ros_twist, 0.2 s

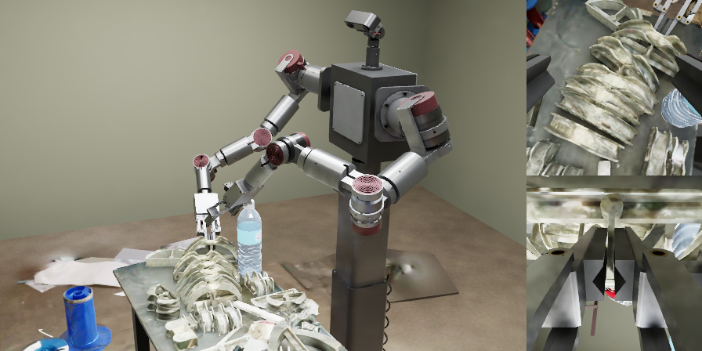R 502 -31 72, 14 80 -58, -99 11 -9, 5. L 518 146 253, 28 -62 -73, -91 -42 0, 81. Camera 938 1679 966, -32 -88 -34, -94 34 0

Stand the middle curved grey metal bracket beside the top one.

right_twist: {linear: {x: 0.006, y: 0.003, z: -0.056}, angular: {x: 0.03, y: -0.05, z: 0.00}}
right_gripper: {position: 0.000}
left_twist: {linear: {x: 0.000, y: 0.000, z: 0.000}, angular: {x: 0.00, y: 0.00, z: 0.00}}
left_gripper: {position: 0.082}
